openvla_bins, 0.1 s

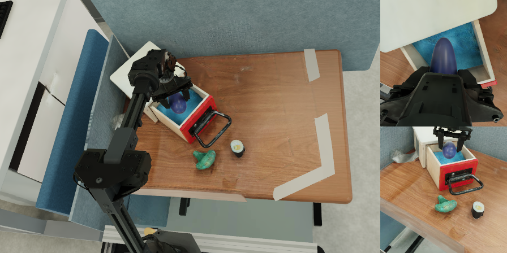R -33 -64 789, 16 48 86, 92 -40 6, 38. Camera 765, -25 -42 -87

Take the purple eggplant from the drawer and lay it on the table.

128 127 126 128 128 128 121
